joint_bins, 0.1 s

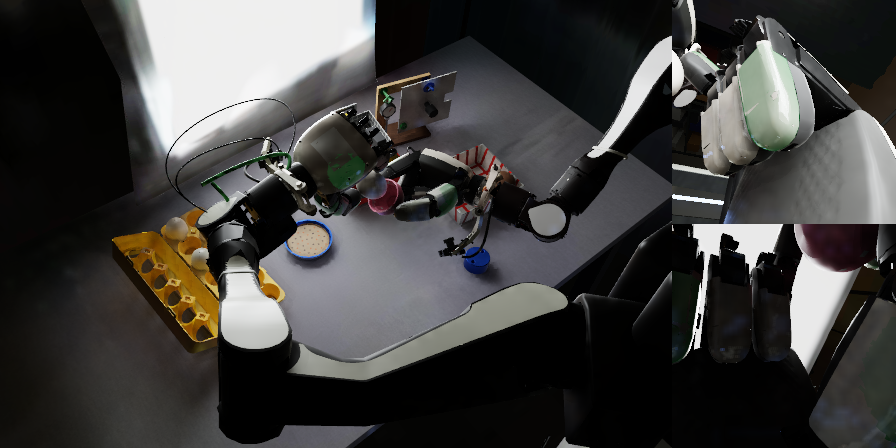R joints -46 -78 39 -137 -76 152, 339 85 220, 11 85 51, -99 3 16, 52, tips 35 109 80, 40 32 86, 23 72 13, 39 70 2, 56 70 -11. L joints 27 -39 62 58 -74 23, 356 119 268, -19 -60 -78, 6 -80 60, 36, tips 24 -104 77, 22 -41 80, 15 -74 14, 32 -74 2, 48 -75 -9. Camera -154 505 959, 52 -34 -78, -55 -84 0

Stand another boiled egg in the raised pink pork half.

128 128 128 128 128 128 14 128 128 128 128 128 128 128 128 128 128 128 128 128 128 128 131 126 127 126 128 131 0 128 128 128 128 128 128 128 128 128 128 128 128 128 128 128
